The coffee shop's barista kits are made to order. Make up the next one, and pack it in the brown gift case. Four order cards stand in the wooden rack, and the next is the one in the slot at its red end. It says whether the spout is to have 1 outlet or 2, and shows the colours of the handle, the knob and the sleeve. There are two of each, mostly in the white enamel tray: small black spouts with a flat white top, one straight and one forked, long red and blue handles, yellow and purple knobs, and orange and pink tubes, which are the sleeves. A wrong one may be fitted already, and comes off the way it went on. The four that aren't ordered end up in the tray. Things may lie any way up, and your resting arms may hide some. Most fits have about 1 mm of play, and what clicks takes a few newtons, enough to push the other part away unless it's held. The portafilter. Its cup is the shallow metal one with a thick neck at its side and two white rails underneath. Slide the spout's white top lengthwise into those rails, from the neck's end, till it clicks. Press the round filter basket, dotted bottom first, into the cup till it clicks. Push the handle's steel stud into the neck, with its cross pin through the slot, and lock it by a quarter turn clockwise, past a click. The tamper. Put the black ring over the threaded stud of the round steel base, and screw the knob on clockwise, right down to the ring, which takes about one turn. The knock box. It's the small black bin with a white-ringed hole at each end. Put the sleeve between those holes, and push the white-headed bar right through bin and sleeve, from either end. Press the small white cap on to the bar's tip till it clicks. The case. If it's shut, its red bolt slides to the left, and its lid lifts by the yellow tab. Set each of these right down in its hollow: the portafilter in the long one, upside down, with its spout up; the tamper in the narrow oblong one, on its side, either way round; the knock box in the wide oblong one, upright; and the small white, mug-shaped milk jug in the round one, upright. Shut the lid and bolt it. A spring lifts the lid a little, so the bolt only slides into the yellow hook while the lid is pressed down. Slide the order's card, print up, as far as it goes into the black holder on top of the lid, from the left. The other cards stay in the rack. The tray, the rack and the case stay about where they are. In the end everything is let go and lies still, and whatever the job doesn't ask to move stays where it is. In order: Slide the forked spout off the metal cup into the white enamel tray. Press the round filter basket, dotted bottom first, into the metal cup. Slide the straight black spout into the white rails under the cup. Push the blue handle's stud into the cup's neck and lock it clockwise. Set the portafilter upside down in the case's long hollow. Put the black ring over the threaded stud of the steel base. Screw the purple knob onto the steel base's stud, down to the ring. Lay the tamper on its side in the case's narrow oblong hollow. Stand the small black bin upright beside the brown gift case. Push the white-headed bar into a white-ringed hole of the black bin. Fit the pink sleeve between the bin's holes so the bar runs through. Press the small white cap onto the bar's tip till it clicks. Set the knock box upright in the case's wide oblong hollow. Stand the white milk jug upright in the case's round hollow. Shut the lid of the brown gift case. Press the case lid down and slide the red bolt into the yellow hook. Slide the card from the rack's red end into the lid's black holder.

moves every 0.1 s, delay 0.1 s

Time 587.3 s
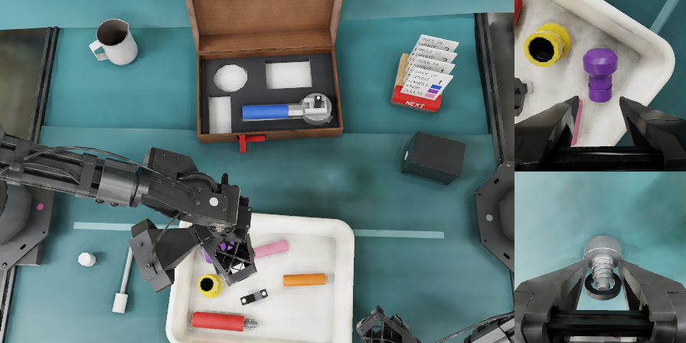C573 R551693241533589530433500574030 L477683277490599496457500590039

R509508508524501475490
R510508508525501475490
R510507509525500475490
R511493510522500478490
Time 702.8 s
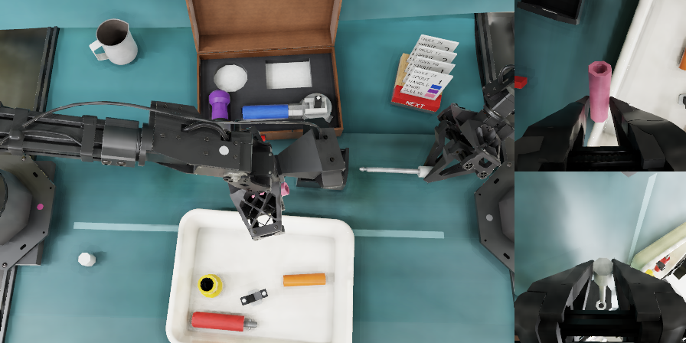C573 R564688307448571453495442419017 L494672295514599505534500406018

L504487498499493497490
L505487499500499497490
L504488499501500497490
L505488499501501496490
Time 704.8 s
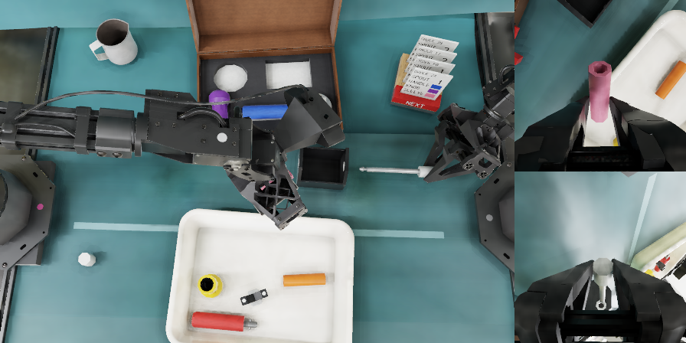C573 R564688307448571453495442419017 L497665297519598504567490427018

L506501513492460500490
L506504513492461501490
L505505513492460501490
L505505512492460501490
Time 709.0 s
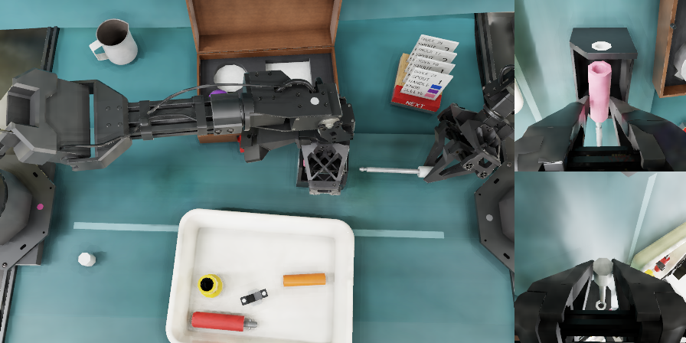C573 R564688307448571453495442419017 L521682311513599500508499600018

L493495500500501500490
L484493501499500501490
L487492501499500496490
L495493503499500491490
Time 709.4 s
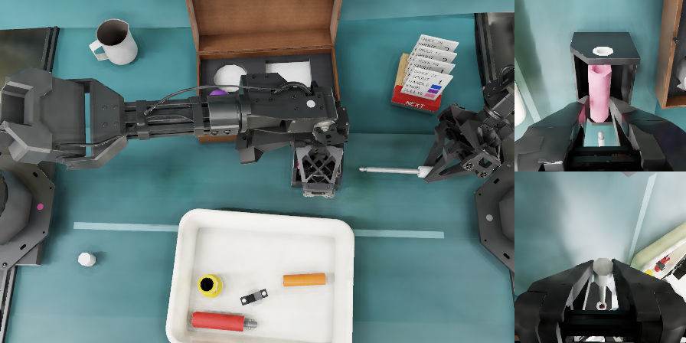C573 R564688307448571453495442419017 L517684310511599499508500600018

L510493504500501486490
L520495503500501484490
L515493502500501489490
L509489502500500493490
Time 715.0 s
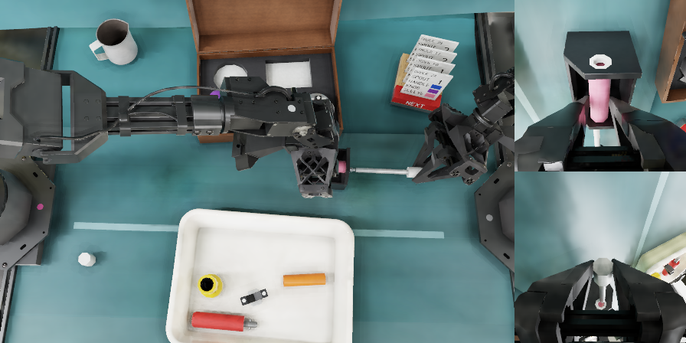C573 R560688307448576460494450413017 L521687311527596501507498600018

R498499501
R498499501
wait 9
R501499502500502501490
R503498504500504501490
R506499503500503500490
R509499502
R511501497500499500490
R511502493500497499490 L498501500
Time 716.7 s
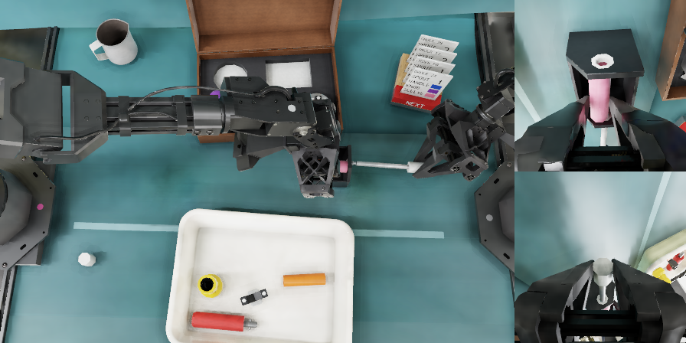C573 R560687309446575463492451413017 L522686311529596500507498600018

R508503491499496499490 L498501501
R505504489498495499490 L498501501
R503504492499497499490 L498501501
R502503494499499499490 L498500501
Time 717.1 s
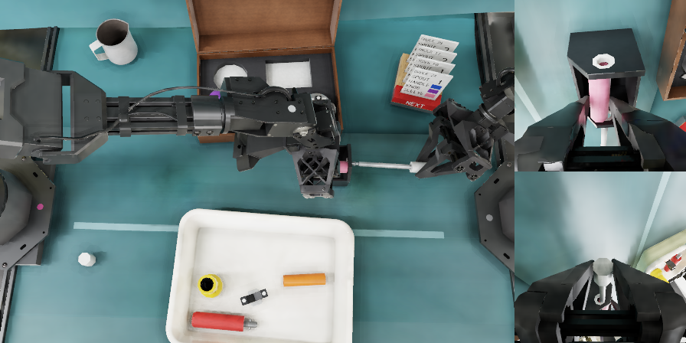C573 R561687308447575461494451413017 L522686311529596500507498600018

R503503495 L499501501
R504503495
R504503495 L499501501
R504503495
R504503495
R504503495
R503503496
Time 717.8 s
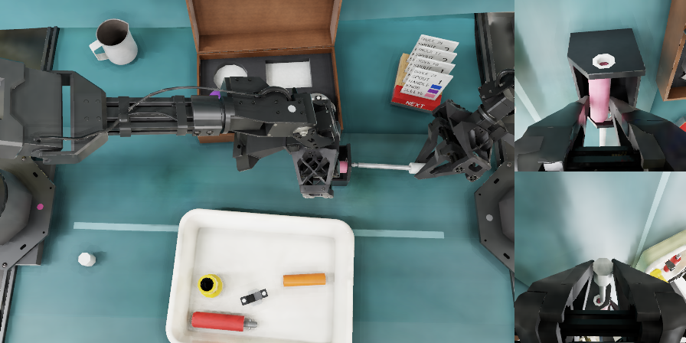C573 R561687308447575461494451413017 L522686311528596500507498600018

R502502497
R502501498
hold
hold
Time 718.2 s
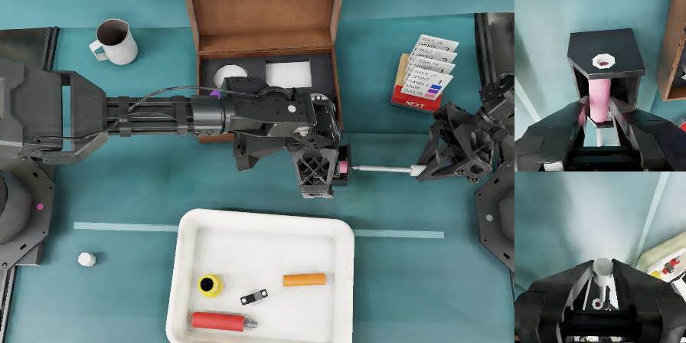C573 R561688307448576461494451413017 L522686311528596500507498600018

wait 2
R500501503 L498501500
R500501505499501500490 L496501499
R499501507 L497499501501498499490
R499500510 L500496503502496497490
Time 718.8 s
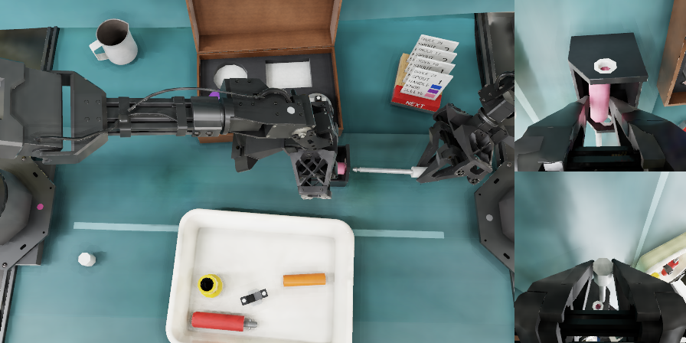C573 R562688307448575459494449414017 L521688311527596501506498600018

R499499510 L503493505502496496490
R499499508502500500490 L505490505502496495490
R498498506 L505488503502497496490
R498498505 L503489502501499497490
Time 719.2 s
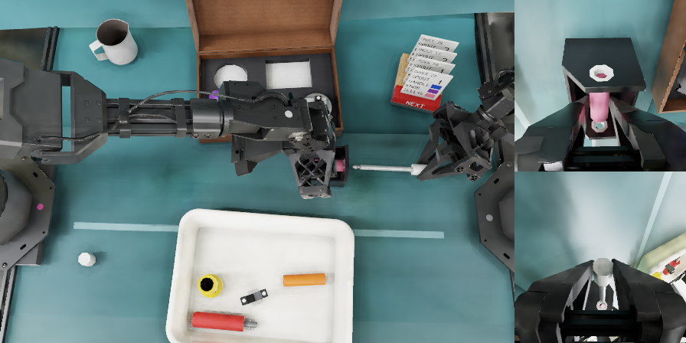C573 R562688308448575459494449414017 L521690313529596504501495600018

R498498505 L503489500
R498498505 L503489499
R498499504 L502489499
R499499503 L502489499
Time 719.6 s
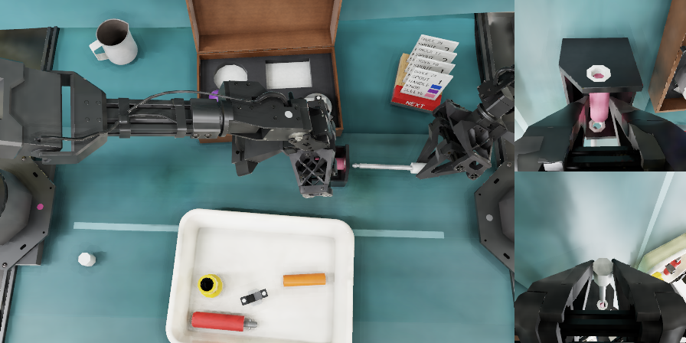C573 R562688309448576460494450414017 L521689313530595505500495600018

R499499502 L502491499
L501494499
L501498499
hold
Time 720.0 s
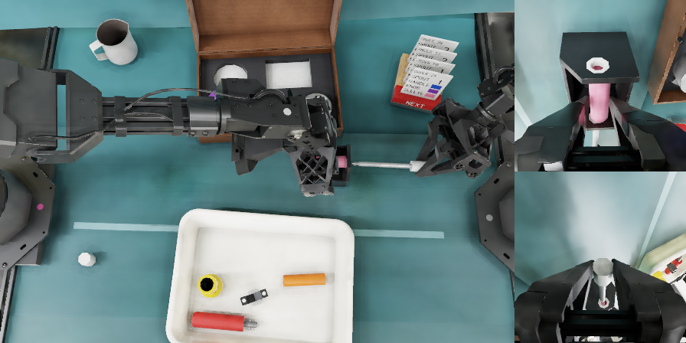C573 R561688309448576461494451413017 L522687313531595505500495600018

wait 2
L503499498
R499499500 L505499497
R499499499 L503499498501501500490
L500501500501501502490
R499499497
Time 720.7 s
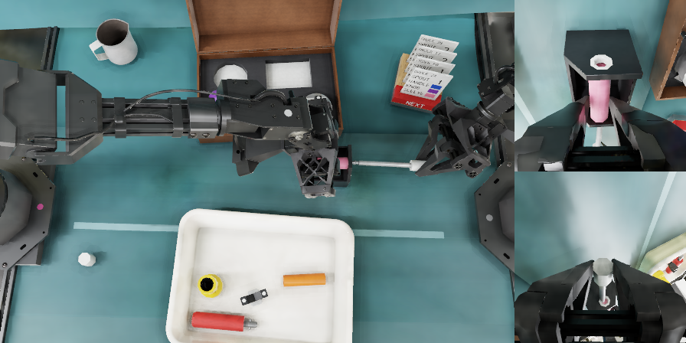C573 R561688310448576461493451413017 L522686312531595505501495600018

R498500497499498500490 L500501503
R496500497 L501502502
R494500498 L502501503
R495500499 L502501503
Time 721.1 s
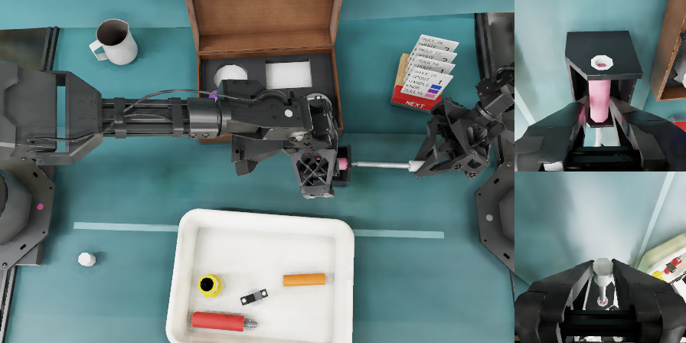C573 R560687309448576460495451413017 L521686312530595505501495600018

R496501500499501500490 L501502502
R498501501 L501503502
L501503502
L501503501
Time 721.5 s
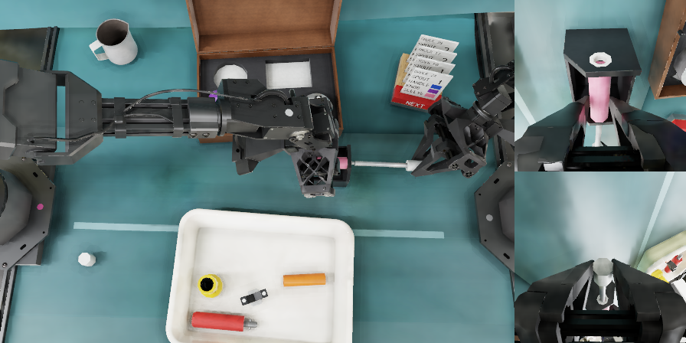C573 R559687309448576461494451413017 L522685312530595505502494600018

L500504500
L499504500
L499502500
hold
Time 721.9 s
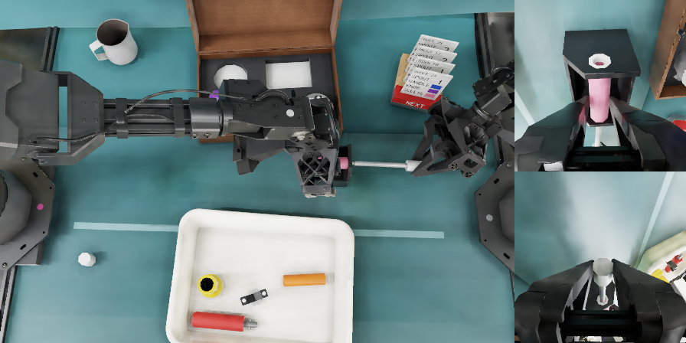C573 R559688309448575460494450413017 L522686312530595505502494600018

hold
hold
R498500498500499500490
R496501497500498500490
R494501497
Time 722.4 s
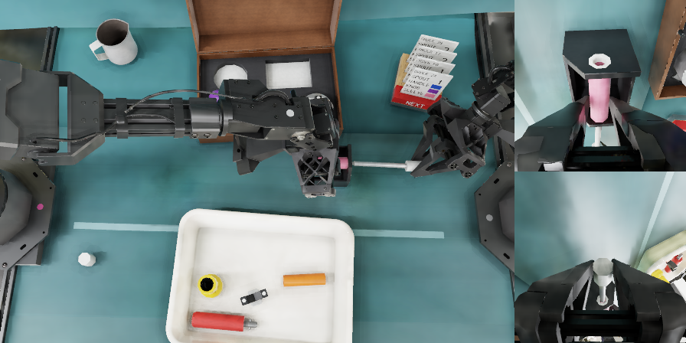C573 R559688309448575460495450413017 L522686312530595505502494600018

R493500498
R494500499
R495500501500501500490
R498500501
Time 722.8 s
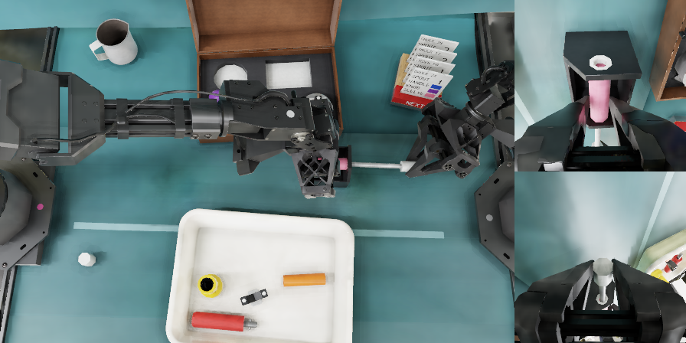C573 R557688309448575460495450413017 L522686312530595505502494600018

hold
hold
hold
R495500497500498500490
R490501495500495500490
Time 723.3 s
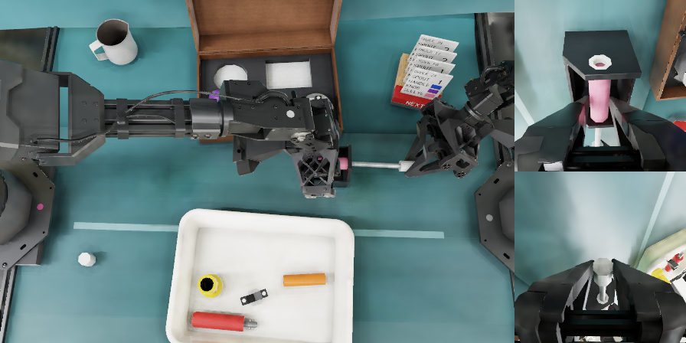C573 R556688309448575460495450413017 L522686312530595505502494600018

R485501496500495500490
R482501497500497500490
R480501498
R479500499
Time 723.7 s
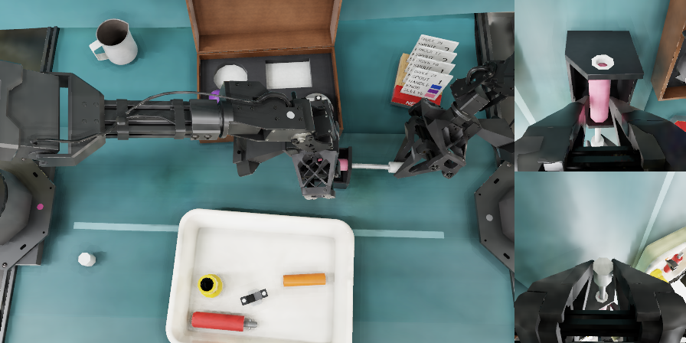C573 R550688309449576459497450413017 L522686312530595505502494600018

R480500499
R481499501
R483499501 L501499502
R484498501500500501490
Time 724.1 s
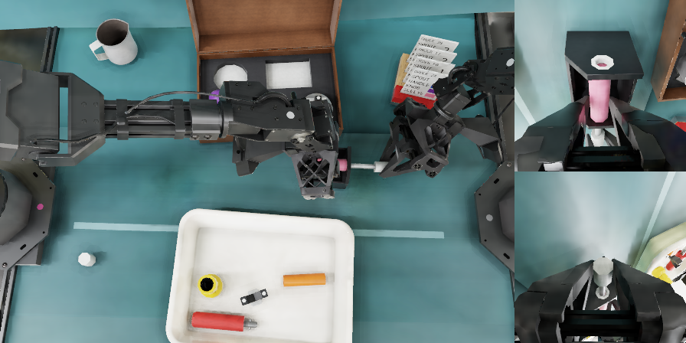C573 R545688309450576458497450413017 L522686312529596505503494600018

R486499501
R486499501
R486499501
R485499500
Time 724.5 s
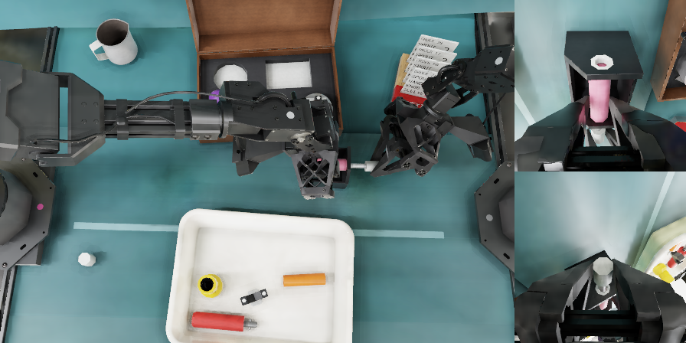C573 R541688310450575457497449414017 L522686312529596505503494600018

R484499500
R483499500
R488499501
R492498502500501501490
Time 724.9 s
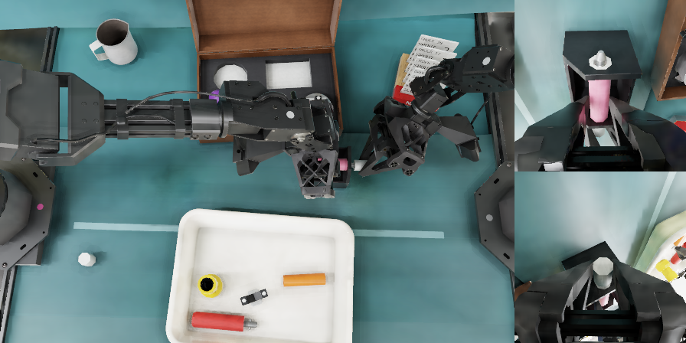C573 R536688310449575458497450413017 L522686312530595505502494600018

R496498502
R497499501
R497499501
R498499500
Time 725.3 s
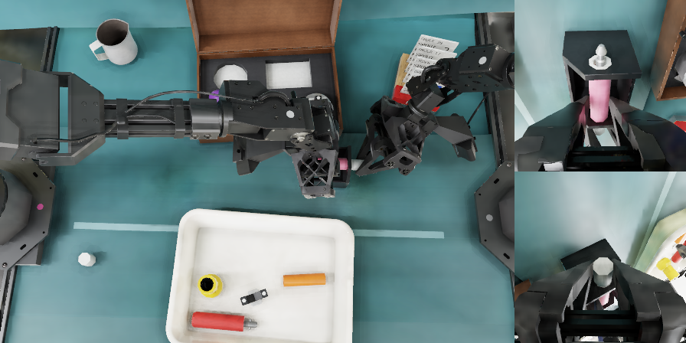C573 R536688310449575458497450414017 L522686312530595505502494600018

R498498501
R498498501
R498498501
R498499500
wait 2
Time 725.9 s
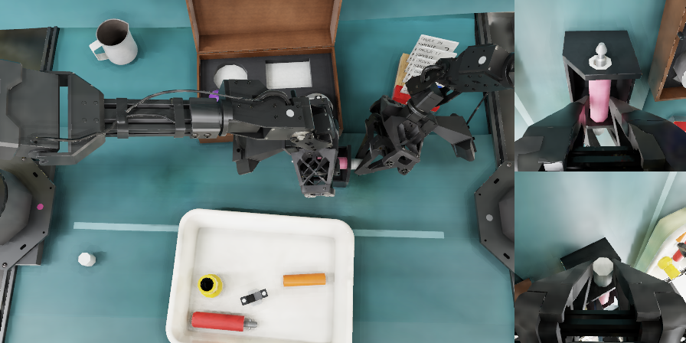C573 R535688310448575459496450414017 L522686313530595505502494600018

hold
L500501498
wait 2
R500500500 L500499500
hold
R500499500 L501500500
L501500500500500500514
L501499500500500499510
L501500500500500499508
hold
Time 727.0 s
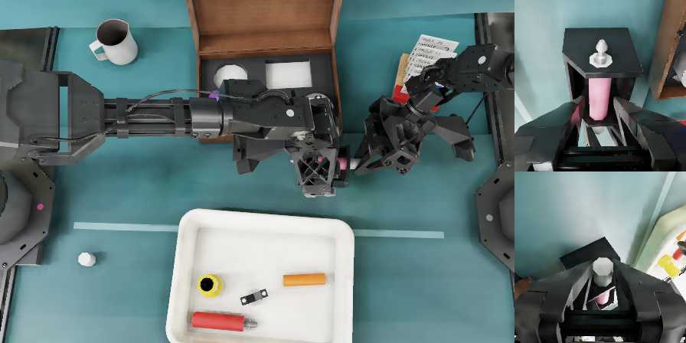C573 R535688310448575459496450414017 L522686313531595505502494600028

L499478500501500497500
L499457500501500494500
L488453480501504497512
L478462460501508503512
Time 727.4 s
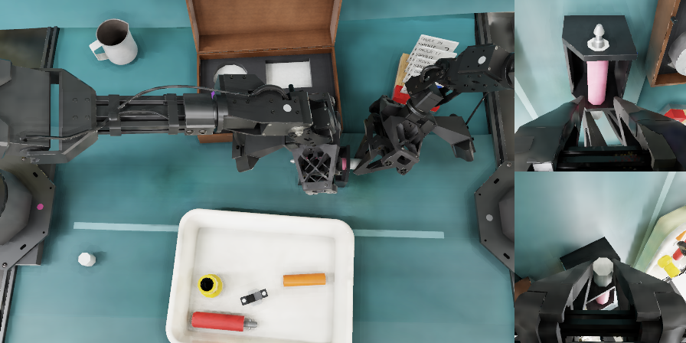C573 R535688310448575459496450414017 L522677313534594506502493600033

L463481441503515511507
L453493429504520516500
L444498432507523519500
L438498439509524519500
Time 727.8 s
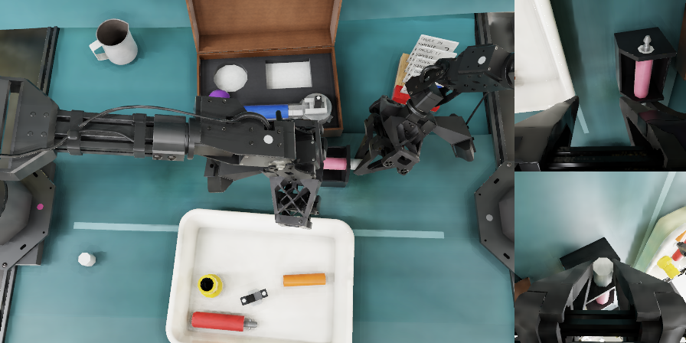C573 R535688310448575459497450414017 L508673292519598504522491597040

L433497449511525520500
L430496455512525520500
L425496461514526521500
L422497464515527522500
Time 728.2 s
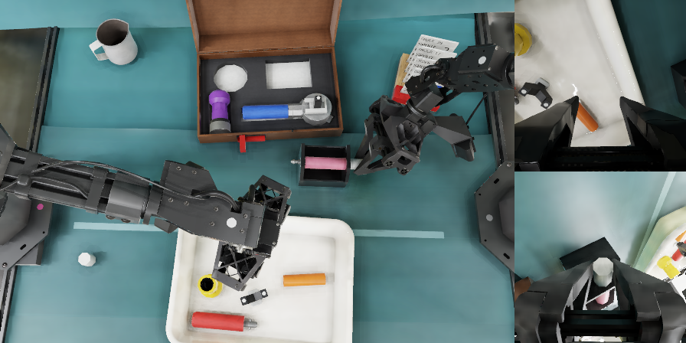C573 R535688310448575459497450413017 L485672275498599515552488585040

L420507467517528525500
L419516469519529526500
L421523471521529525500
L423526473521528522500
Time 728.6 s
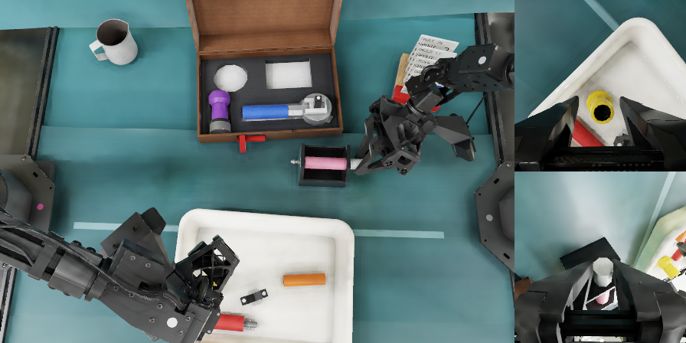C573 R535688310448575459497450413017 L458676263480590538579492560040

L423528479523528519500
L422527485525529518500
L423522496528530515500
L427518504529530513500
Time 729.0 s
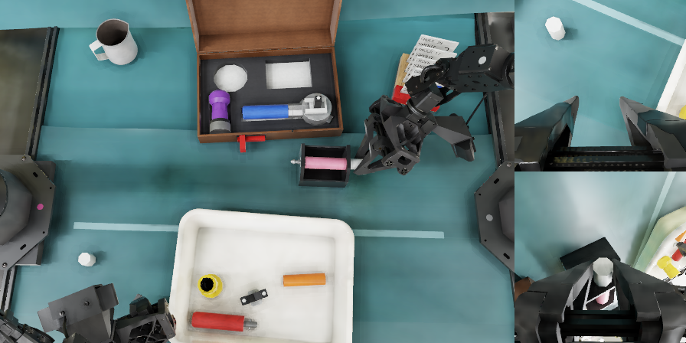C573 R535688310448575459497450413017 L433684254482573566596498528040

L444513523528523510500
L460509538528515508500
L482510534518508503500
L495512522508505499500
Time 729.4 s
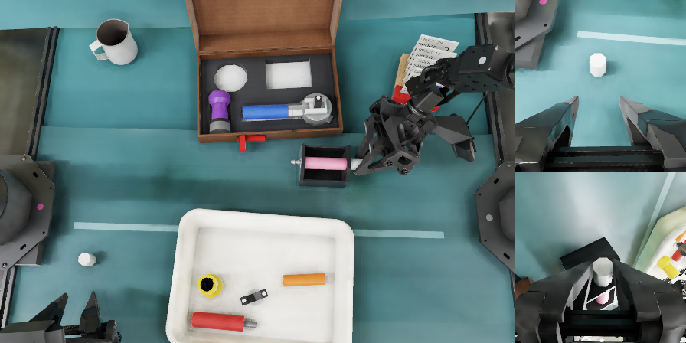C573 R535688310448575459497450413017 L418687261493552585600501507040

L498509512503504499500
L497505509503502501500
L495502508504502502500
L495501508505501502500
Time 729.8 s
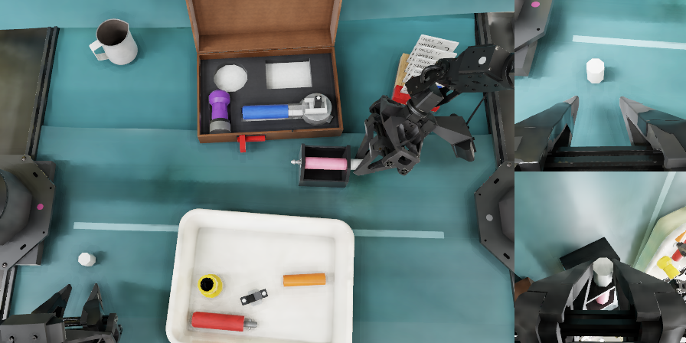C573 R535688310448575459497450413017 L419689262496553585600498505040

L495501508505501502500
L495501508505501502500
L496500507504501501500
L498500504
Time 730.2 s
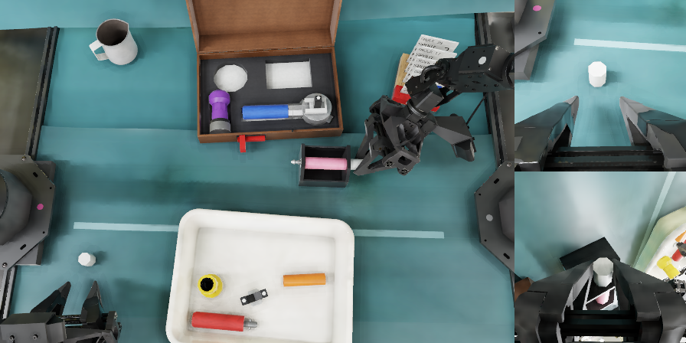C573 R535688310448575459497450413017 L418690263496551586600500505040

L499500502
hold
hold
hold
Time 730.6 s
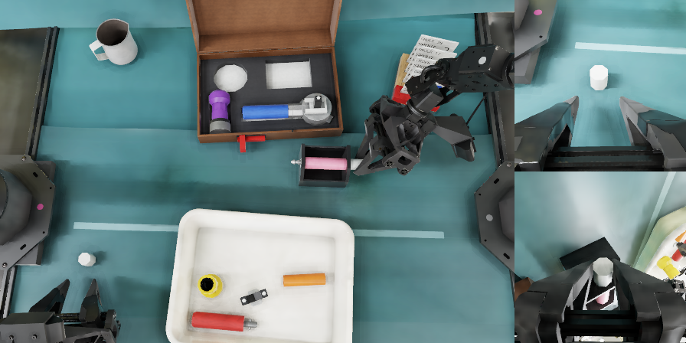C573 R535688310448575459497450413017 L418690264496550587600500504040

hold
L497501513502498502500
L494501525505496503500
L496507528503497502500
L500513526499498501500
L502515517497499500500
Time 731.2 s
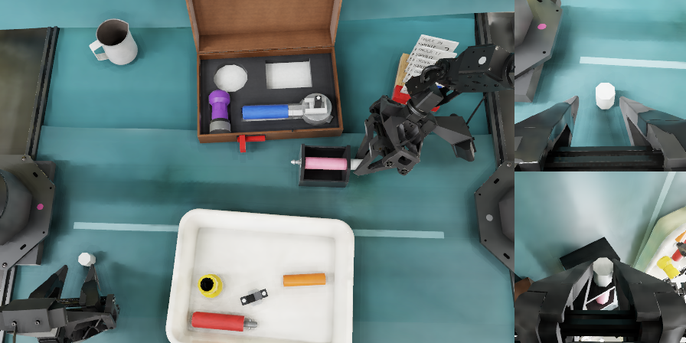C573 R535688310448575459497450413017 L416691272494546588600502506040

L503513511496500499500
L504509506497500498500
L503506504
L502504502
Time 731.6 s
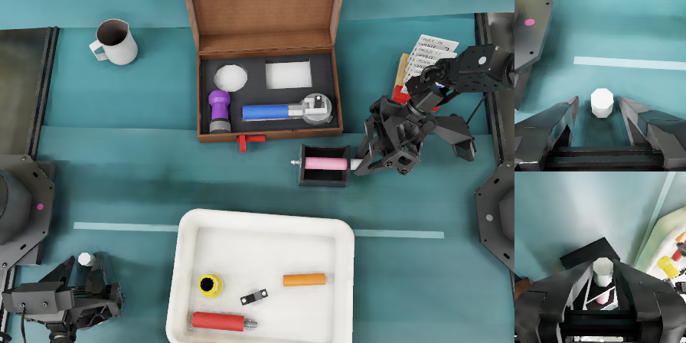C573 R535688310448575459497450413017 L417695274496549587600500505040

L501502502
L501501502
L501501502
L501501502499500500461
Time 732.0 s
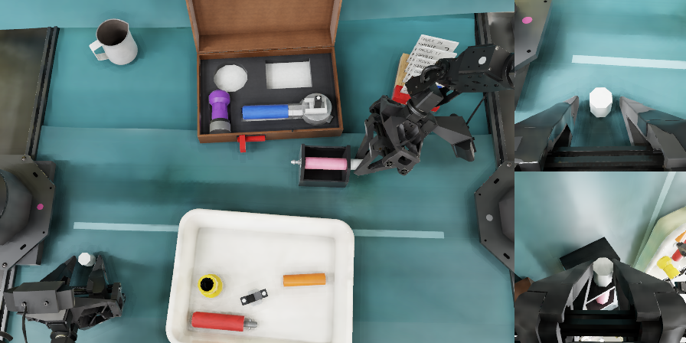C573 R535688310448575459497450413017 L417695274495549587600500505040

L500501501499500500461
L500500500500500500476
L500500500500500500483
L500500500500500500483
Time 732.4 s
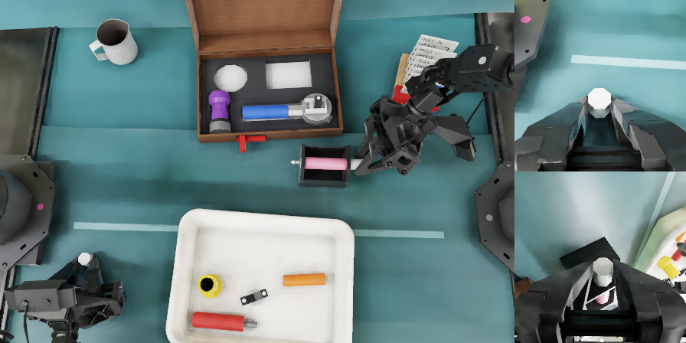C573 R535688310448575459497450413017 L418695274495550587600500505019

L500500500500500500483
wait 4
L505489496494498496490
L510479491489497493490
L519468494487489493490
L525462500489482495490
L532465497483476494490
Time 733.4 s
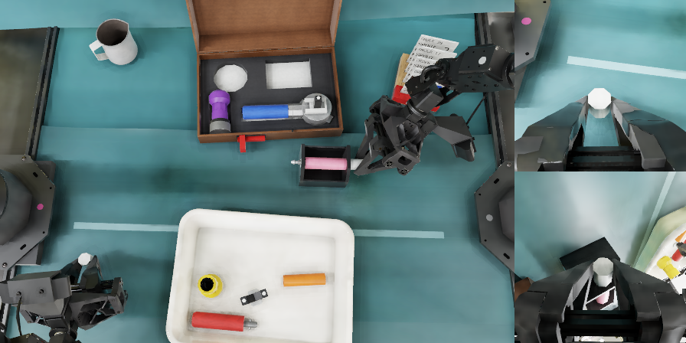C573 R535688310448575459497450413017 L422687274489559580598495517019

L534469491477474493490
L538469488473474490490
L542465490472475488490
L545460496472476486490
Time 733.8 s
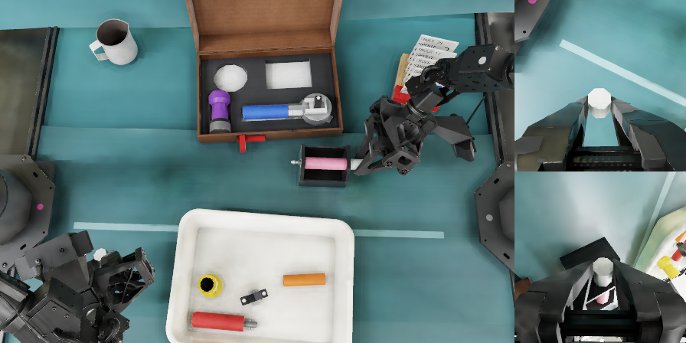C573 R535688310448575459497450413017 L433677272473580553587497549019

L547457501472476484490
L546470508475477485490
L544483514478478488490
L549502516480479486490
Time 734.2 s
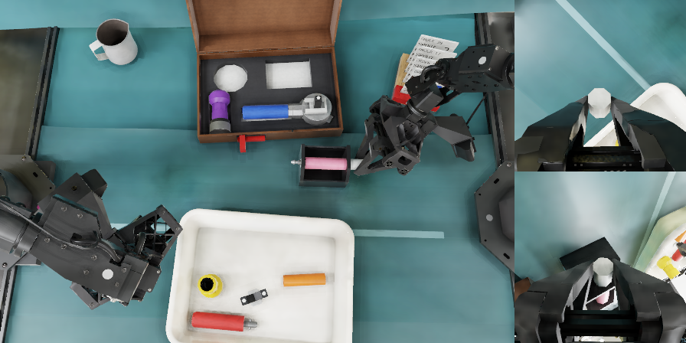C573 R535688310448575459497450413017 L447668276474595520568504573019

L555514516481479483490
L562520522484479478490
L567520528487479475490
L566515536490479474490
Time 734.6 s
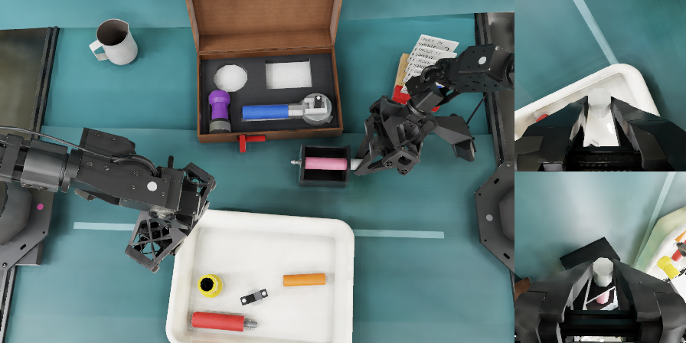C573 R535688310448575459497450413017 L465676285494600496547507588019

L564512542492478474490
L559507550494478474490
L555504555496477474490
L544514549498480479490
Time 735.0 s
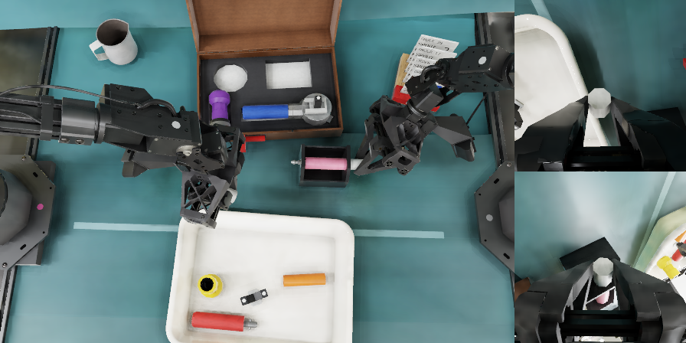C573 R535688310448575459497450413017 L484681302524597491523504597019

L535526540498483484490
L537522523500490484490
L543512512502494482490
L535500504502497486490
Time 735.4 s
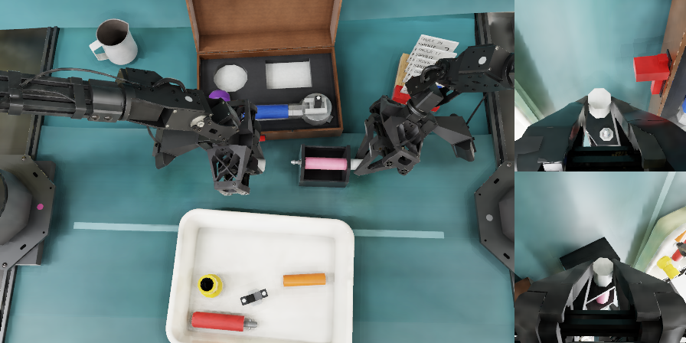C573 R535688310448575459497450413017 L495691313542591495507502600019

L526491502502498490490
L519487500501499493490
L516487499501500494490
L514489498500500495490
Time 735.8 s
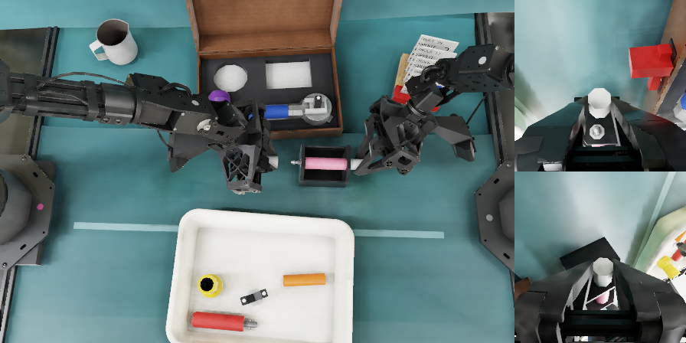C573 R535688310448575459497450413017 L498691314546589497505500600019

L513489498501501496490
L512490498501501496490
L512489498501501496490
L510491497500501497490
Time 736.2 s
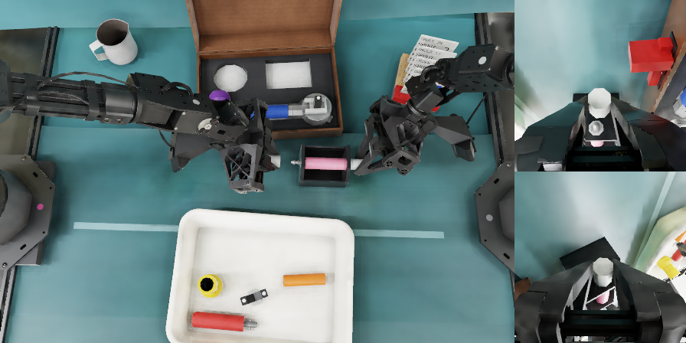C573 R535688310448575459497450413017 L500690314548588498505500600019

L506494497
L503497498
hold
hold
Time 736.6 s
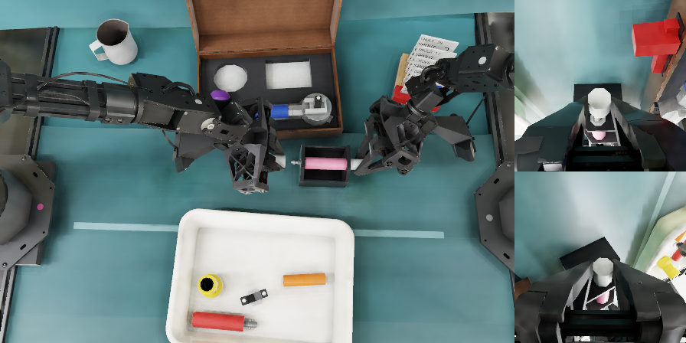C573 R535688310448575459497450413017 L501689313549587497506500600019

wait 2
L498498499
L496495499
L495497500501500500490
L494498501
L498499500
L502500500
L502499500
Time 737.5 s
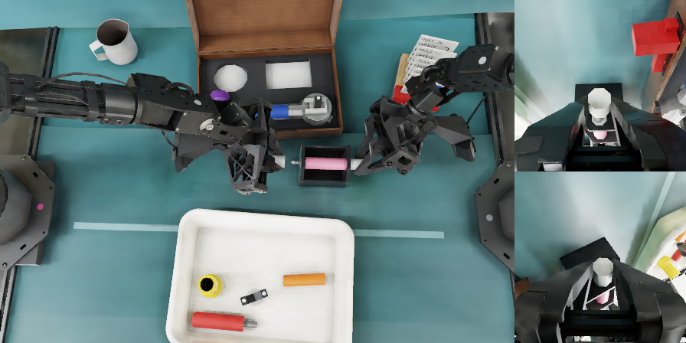C573 R535688310448575459497450413017 L501689313549587498507499600019

L502498501
hold
hold
hold
